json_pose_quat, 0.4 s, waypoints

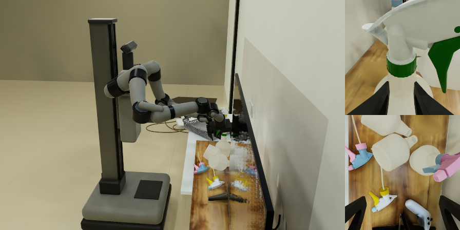R 546 -190 233, 14 35 -93, 98 7 18, 89. L 573 89 108, 26 -92 -28, -96 -27 0, 29. Base. Camera 450 -1680 892, -10 93 -34, 99 10 0
{"right": {"position": [0.546, -0.190, 0.233], "rotation": [0.064, -0.656, -0.730, -0.180], "gripper": 0.089}, "left": {"position": [0.573, 0.089, 0.108], "rotation": [0.362, 0.638, -0.482, 0.479], "gripper": 0.029}, "base": [0.000, 0.000, 0.000]}

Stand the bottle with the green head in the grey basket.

{"right": {"position": [0.566, -0.179, 0.231], "rotation": [0.037, -0.557, -0.818, -0.138]}, "left": {"position": [0.571, 0.085, 0.129], "rotation": [0.365, 0.637, -0.482, 0.478], "gripper": 0.000}}
